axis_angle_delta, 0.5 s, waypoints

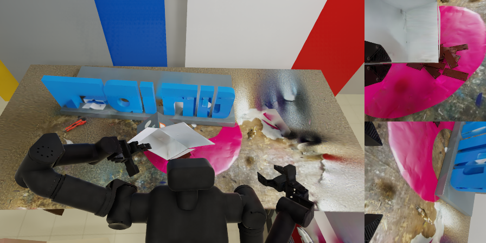R 266 -444 160, 75 31 -59, 38 -93 -1, 103. L 369 194 205, 47 -50 -73, -18 76 -63, 2. Camera -156 29 1258, 55 -2 -83, 0 -100 2

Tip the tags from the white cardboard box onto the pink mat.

left position: -0.8 2.8 -0.6; rotation: -0.32 0.86 0.40 14.8; gripper: 0.0
